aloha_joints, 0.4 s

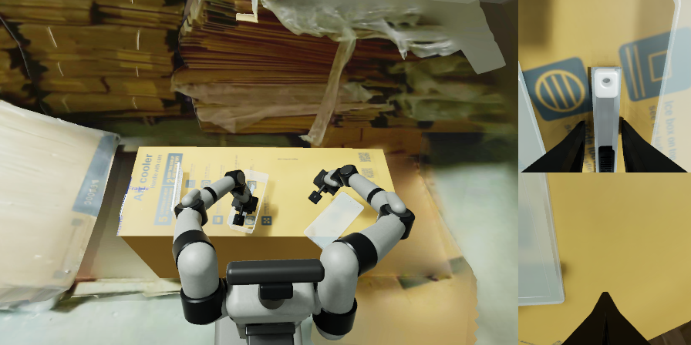R joints -56 47 -70 -72 -37 -21 -47, 504 -273 97, 19 -2 -98, 66 75 11, 0. L joints -50 10 -68 -53 -81 -57 -35, 443 66 14, -1 1 -100, 27 96 1, 29. Camera -155 47 1221, 55 -3 -83, -2 -100 2
[-0.873, 0.176, -1.191, -0.930, -1.414, -0.993, -0.605, 0.32, -0.982, 0.822, -1.216, -1.253, -0.649, -0.366, -0.822, 0.00]

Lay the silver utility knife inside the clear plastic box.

[-0.900, 0.210, -1.200, -0.981, -1.339, -0.996, -0.648, 0.33, -0.996, 0.835, -1.254, -1.325, -0.668, -0.319, -0.814, 0.17]
